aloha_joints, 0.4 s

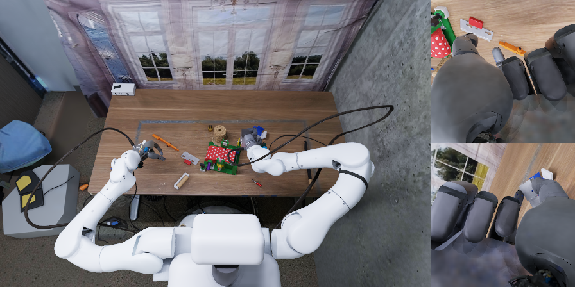R joints 66 -49 -148 -137 -64 -23 51, 540 -183 229, 61 -68 -40, -72 -69 7, 16, tips -61 -148 231, -60 -172 231, -26 -135 139, -12 -144 129, 5 -151 122. L joints 83 72 -23 -132 -7 43 -32, 449 292 181, -18 -41 -90, 82 45 -36, 28, tips -69 149 218, -68 186 218, -32 147 125, -13 153 117, 9 153 118. Camera -107 31 1335, 48 0 -88, 1 -100 1
[1.443, 1.250, -0.393, -2.311, -0.116, 0.749, -0.563, 0.30, -0.069, 0.149, 0.218, -0.068, 0.186, 0.218, -0.032, 0.147, 0.125, -0.013, 0.153, 0.117, 0.009, 0.153, 0.118, 1.146, -0.851, -2.576, -2.397, -1.120, -0.393, 0.899, 0.17, -0.061, -0.148, 0.231, -0.060, -0.172, 0.231, -0.026, -0.135, 0.139, -0.012, -0.144, 0.129, 0.005, -0.151, 0.122]

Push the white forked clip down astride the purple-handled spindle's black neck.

[1.443, 1.250, -0.393, -2.311, -0.116, 0.749, -0.563, 0.32, -0.069, 0.149, 0.218, -0.068, 0.185, 0.218, -0.032, 0.147, 0.125, -0.013, 0.153, 0.117, 0.009, 0.153, 0.118, 1.034, -0.776, -2.487, -2.529, -1.512, -0.219, 0.968, 0.00, -0.061, -0.148, 0.231, -0.060, -0.172, 0.231, -0.026, -0.135, 0.139, -0.012, -0.144, 0.129, 0.005, -0.151, 0.122]
